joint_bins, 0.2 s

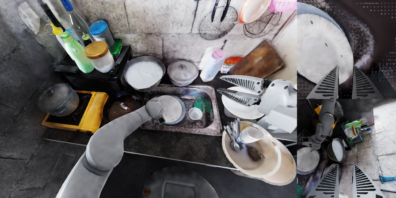R joints -25 -59 -13 -128 -3 -7 49, 588 -41 398, 61 71 -36, 42 10 90, 39. L joints -29 27 124 -59 18 -2 -37, 683 234 -74, 39 9 -92, -55 82 -16, 42. Base. Camera 290 163 764, 50 13 -86, 13 -99 -8

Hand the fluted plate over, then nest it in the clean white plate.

128 128 128 128 128 128 128 87 128 128 128 128 128 128 128 0 128 128 128
